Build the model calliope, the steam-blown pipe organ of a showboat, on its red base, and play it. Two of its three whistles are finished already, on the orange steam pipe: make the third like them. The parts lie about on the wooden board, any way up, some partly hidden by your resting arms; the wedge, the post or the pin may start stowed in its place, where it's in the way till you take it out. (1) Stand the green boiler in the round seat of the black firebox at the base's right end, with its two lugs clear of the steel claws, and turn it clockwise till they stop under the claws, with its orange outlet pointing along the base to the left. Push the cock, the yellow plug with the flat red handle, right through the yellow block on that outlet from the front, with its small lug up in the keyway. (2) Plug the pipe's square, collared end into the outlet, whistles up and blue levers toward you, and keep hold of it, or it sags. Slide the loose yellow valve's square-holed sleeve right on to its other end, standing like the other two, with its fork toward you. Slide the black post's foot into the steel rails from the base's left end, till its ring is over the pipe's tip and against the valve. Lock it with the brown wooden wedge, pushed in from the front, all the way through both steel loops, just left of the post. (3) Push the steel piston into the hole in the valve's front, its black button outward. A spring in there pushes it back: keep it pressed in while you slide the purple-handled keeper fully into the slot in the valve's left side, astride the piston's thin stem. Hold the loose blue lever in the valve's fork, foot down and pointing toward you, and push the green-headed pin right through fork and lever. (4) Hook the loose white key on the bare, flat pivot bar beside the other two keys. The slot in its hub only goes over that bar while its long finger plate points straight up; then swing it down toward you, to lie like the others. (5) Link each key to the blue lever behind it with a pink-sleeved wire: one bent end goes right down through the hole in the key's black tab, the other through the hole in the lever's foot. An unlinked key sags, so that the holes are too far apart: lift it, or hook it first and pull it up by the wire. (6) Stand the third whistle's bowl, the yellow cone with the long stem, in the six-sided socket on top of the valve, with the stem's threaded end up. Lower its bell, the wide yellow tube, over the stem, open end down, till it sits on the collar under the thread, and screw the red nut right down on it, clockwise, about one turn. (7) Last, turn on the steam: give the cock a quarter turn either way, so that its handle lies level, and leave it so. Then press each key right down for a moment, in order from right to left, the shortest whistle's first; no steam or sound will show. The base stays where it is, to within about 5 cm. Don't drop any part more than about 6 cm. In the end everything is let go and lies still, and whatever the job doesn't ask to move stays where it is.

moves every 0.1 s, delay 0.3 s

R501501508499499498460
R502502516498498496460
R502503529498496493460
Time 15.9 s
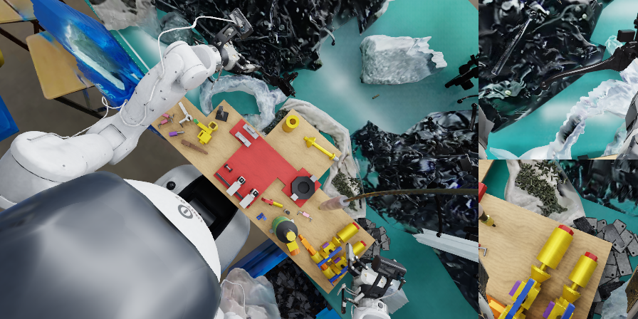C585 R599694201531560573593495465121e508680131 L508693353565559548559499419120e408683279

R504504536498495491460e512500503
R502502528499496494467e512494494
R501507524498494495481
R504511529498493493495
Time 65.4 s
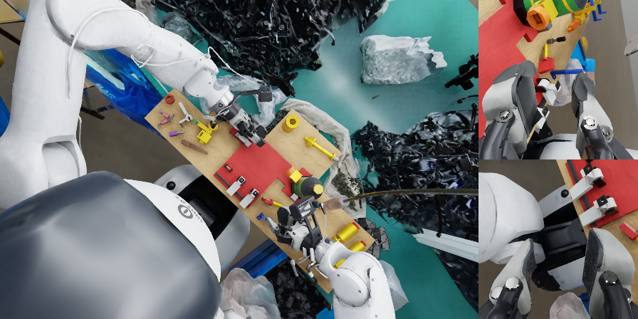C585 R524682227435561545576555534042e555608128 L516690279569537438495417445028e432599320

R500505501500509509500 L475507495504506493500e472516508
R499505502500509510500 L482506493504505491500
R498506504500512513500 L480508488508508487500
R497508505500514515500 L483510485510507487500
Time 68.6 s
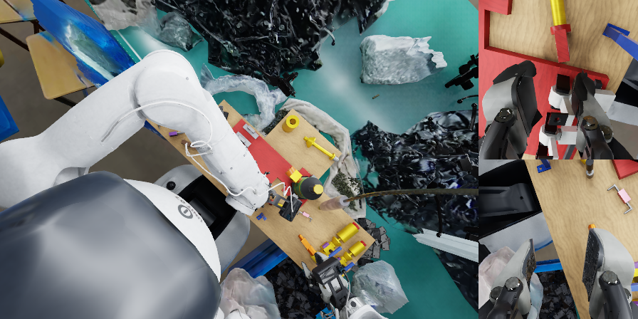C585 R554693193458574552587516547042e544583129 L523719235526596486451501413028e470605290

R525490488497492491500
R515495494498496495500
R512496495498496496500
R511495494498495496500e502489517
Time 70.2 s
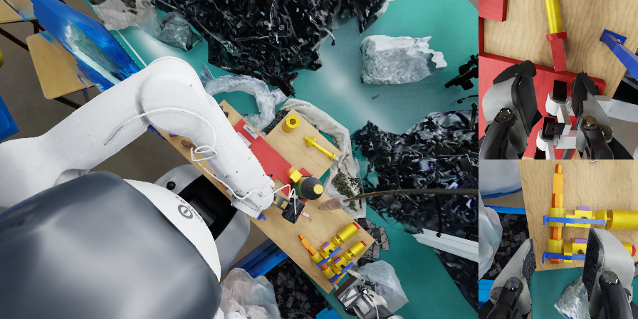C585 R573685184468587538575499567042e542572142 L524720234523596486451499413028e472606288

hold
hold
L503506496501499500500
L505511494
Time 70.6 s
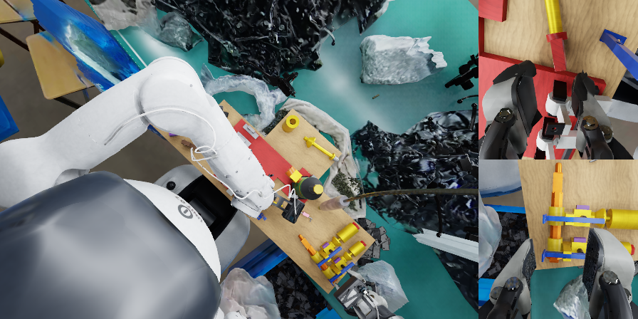C585 R573684183468587537574498567042e542571143 L524720234523596486451499413028e472607287

L504510495501498500500
L503509499
L502509499
L502509500
L502509501
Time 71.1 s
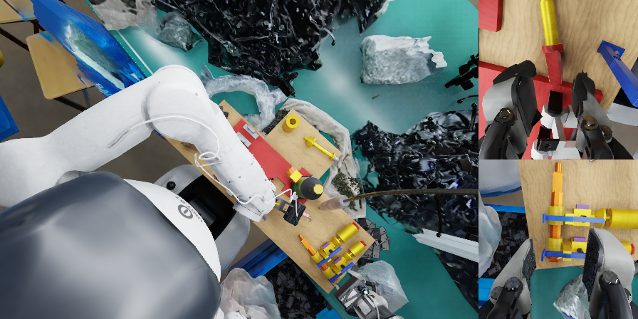C585 R573684183468587537574498567042e542571143 L525723232524596487453500412028e473609285

L502508501
L501508501
L501507500
L501504501
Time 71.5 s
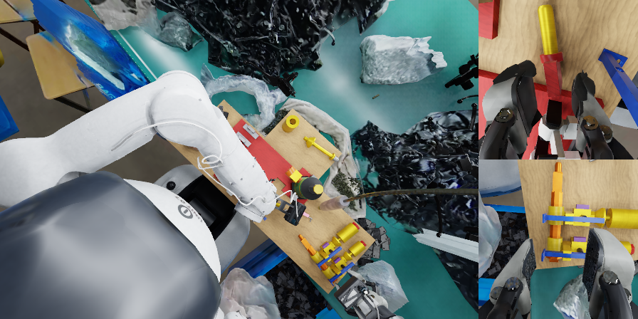C585 R573684183468587537574498567042e542571143 L526727231524596488453500411028e474612284

L500502501
L500501502
hold
hold
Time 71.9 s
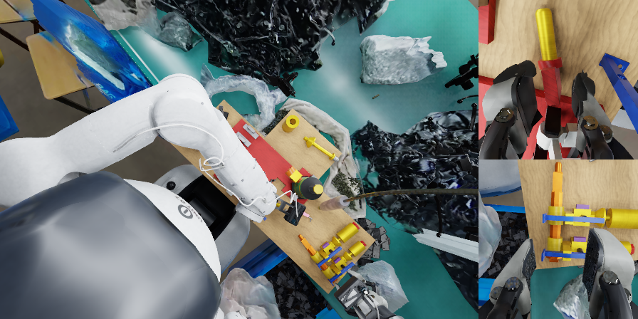C585 R573684183468587537574498567042e542571143 L527728231523596488453500411028e475613283

hold
L500500501500500499471
L500500501500500499471
L499500501500500500484
L500500501500500500489
L500500501500500500489
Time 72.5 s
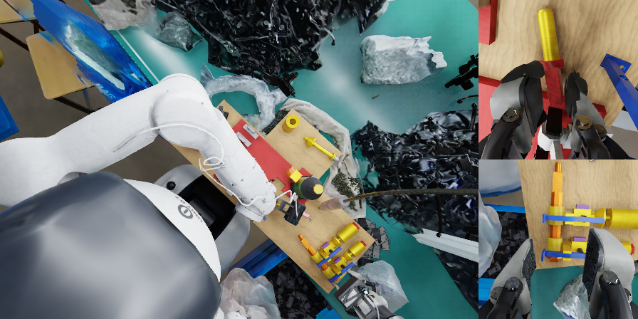C585 R573684183468587537574498567042e542571143 L527729231524596488453500412014e475613283

L500500500500500500489
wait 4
R500500500500500500486 L500493500
R500500500500500500486 L500486500
R500500500500500500491 L501481500
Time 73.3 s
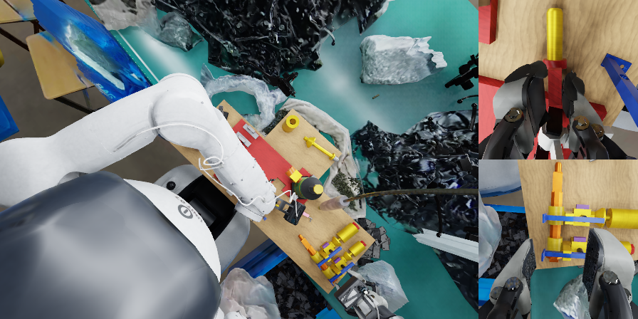C585 R573684183468587537574498567042e542571143 L527729231524596488453500412011e474613284

L501481500
R499502503503499501500e504501505 L500482502497500499490
R499503507505498501500e507504503 L498482503495499498490
R498506510507496502500 L497477505491497497490
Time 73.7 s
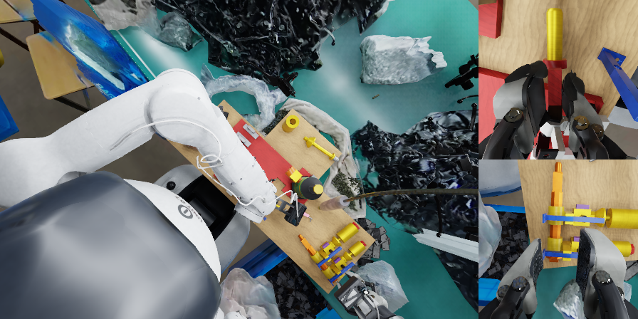C585 R573684183468587537574498567029e543571143 L526724231524596488453500412011e473610285

R497507516511495503500 L495472505488497497490
R496509521514494503500 L495467508486495495490
R495510524516493503500 L495464507484494494490
R495511526517493504500 L495465507482493495490
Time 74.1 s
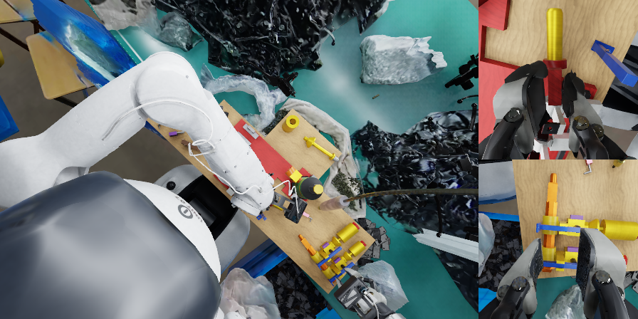C585 R573686187465583544572494569029e545574143 L525716233527594479455493411011e469606292

R495512526517493504500 L497467507482492495490e468491528
R494512526517493504500 L498471506483491495490e471493523
R492512526518493503500 L497475508485491495490
R490513527518492502500 L497478507484491495490
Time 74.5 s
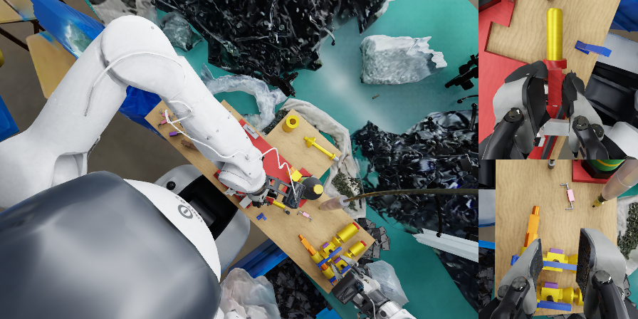C585 R571689196456569557565481573029e551586138 L524702235537584461462475411011e456603306

R488513528517492502500 L497479505483490495490
R484511529517493501500 L498481504484490496490e478502512
R480511529516494499500e497551487 L498483503485490497490e483499508
R485507519511496499500e500528496 L498491504491494498490
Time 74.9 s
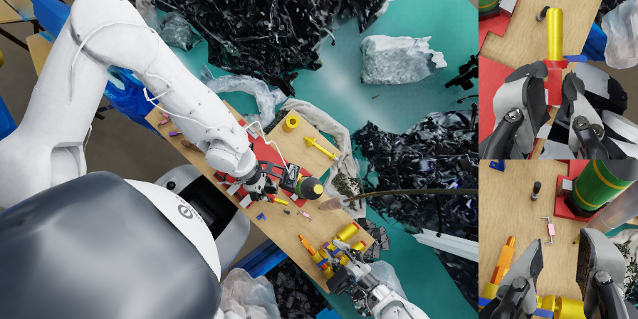C585 R567694207447552567558465574029e556604133 L523692238549570449471458414011e445603315

R481503515509498497500 L498493504492494498490
R473502517509498494500 L499491503490493498490
R470499518510498494500 L498491502490493499490e493497502
R470494517511500492500e466541468 L498491502489492498490e495495501
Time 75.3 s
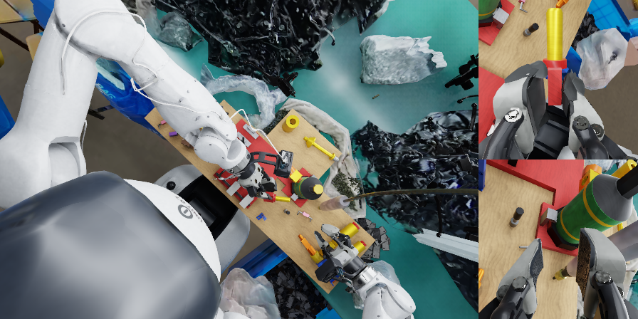C585 R561698216442540571551450570029e556620128 L523686239558558443478444420011e438604318

R468491516512503490500 L497491503488491498490
R477490511510504493500 L497494503491493499490
R476490509510504492500 L497493503490492499490
R473489510512505488500 L497490503487489498490e495501502
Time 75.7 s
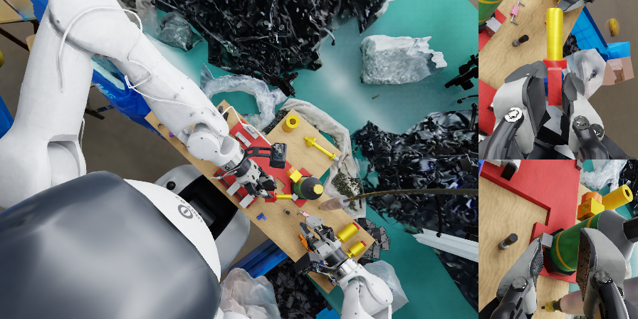C585 R549698222446537575544436563029e548631120 L523682240567547442485433428011e434605320

R470487510514506489500 L495490503485487498490e496500501
R473487509514506489500 L493492503486488499490
R476488508514506490500 L492492504485488499490
R478488508514506490500 L491493505485487499490e497507502
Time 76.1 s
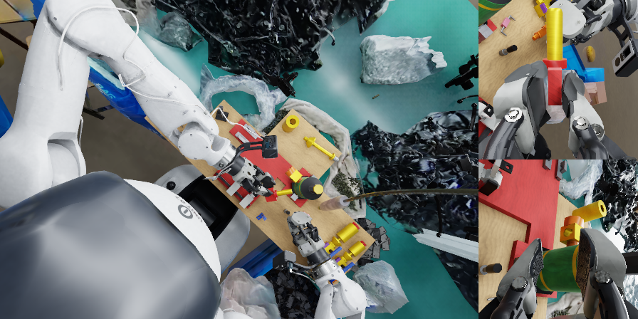C585 R539694226456532584537421549029e532641111 L522678242576535445492422438011e430608322

R480489507514506490500 L489495506485487498490e501505500
R481489507514506490500 L487497505486489497490
R483490507515505491500 L489504506487494495490
R484490507515505491500 L491510507489497494490e504516499
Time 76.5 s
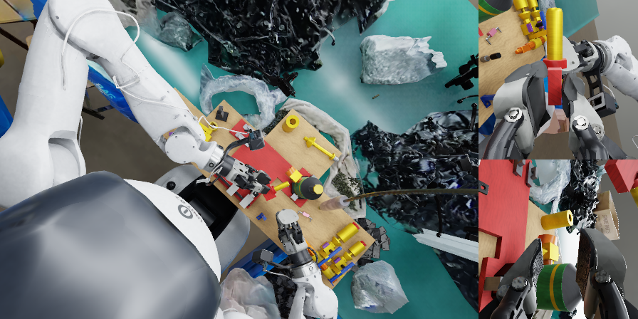C585 R530690229468520593526408529029e518646106 L520674245586522455500410456011e428611323

R488491508515506491500 L496514509492499495490e514509496
R489491508514505492500 L498513504496502496490
R494495505508503495500 L500509503
R496496504508503495500 L500505502e516493495
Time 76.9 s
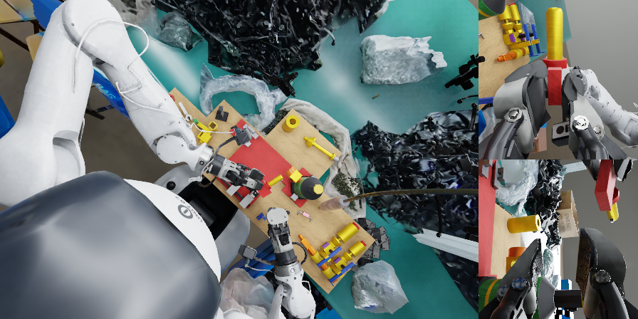C585 R524686232477503597513401506029e509650106 L516675247591507459495404472011e428617323

R497495505510503494500 Le521486493
R496496505509503495500
R499497503505502496500
R499497503505502497500 Le514490494
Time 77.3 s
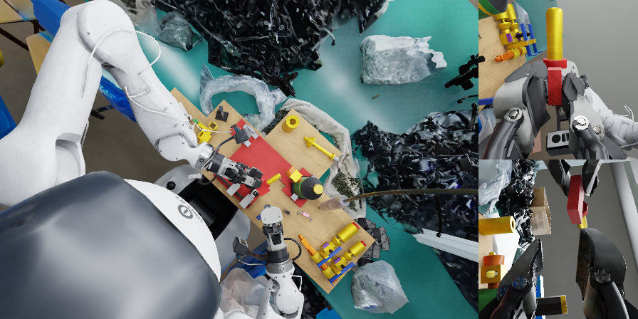C585 R521683234481491598504400491029e503654107 L516678248591503458492404475011e433617321

R499496504507503496500 Le517488492
R498497504507503496500
R499497504506502496500
R499497504506502496500
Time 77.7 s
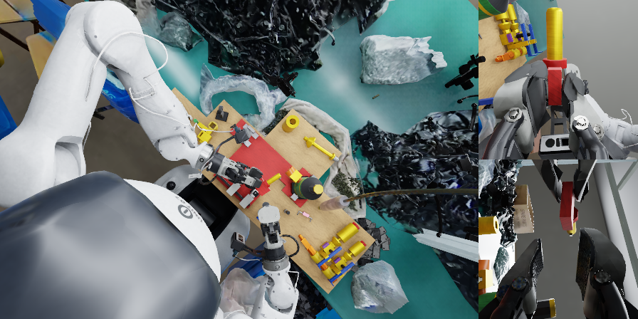C585 R519682235483483597498402482029e500658109 L516678248591503458492404475011e438614320

R500498503503501498500 Le508495496
Le508495496
hold
hold
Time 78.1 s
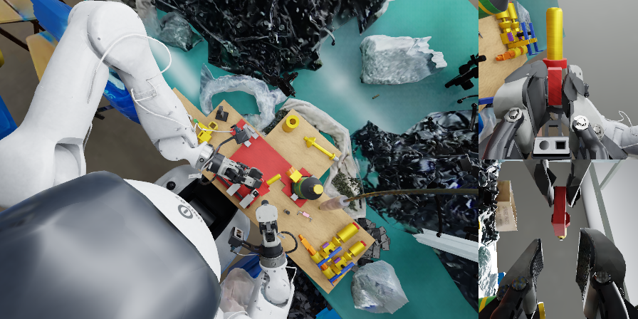C585 R518681236484475596492404474029e497662112 L516678248591504458492404474011e440612318

hold
R501497508502498498500
R501495514502497497500
R501496514502497498500
R499497512
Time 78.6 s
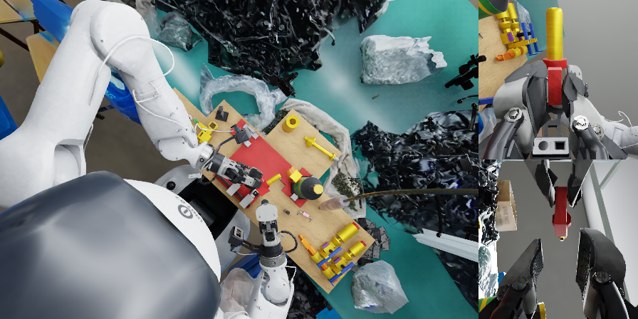C585 R519681237484475596492404473029e497663112 L516678248591504458492404474011e442611318

R498498510
R498498509
R498498505
R498498504
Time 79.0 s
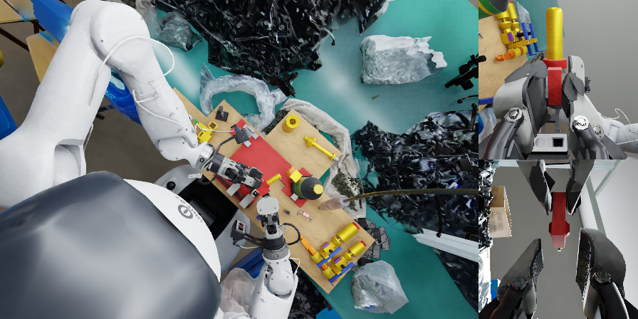C585 R519679242481474594490405471029e500667115 L516678248591504458492404474011e442611318

R498498505
R498497506
R498497506
R498498506
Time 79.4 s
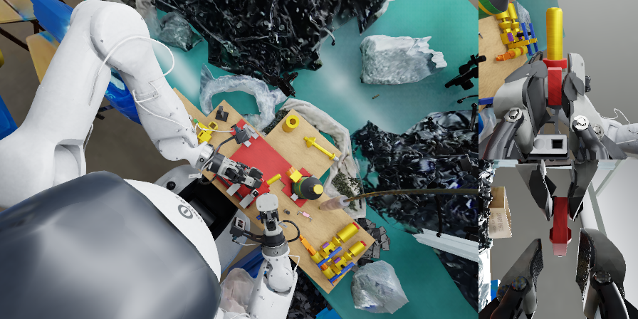C585 R518679244481474594490405471029e500668117 L516678248591504458492404474011e442611318

R498499504
R499499501
hold
hold
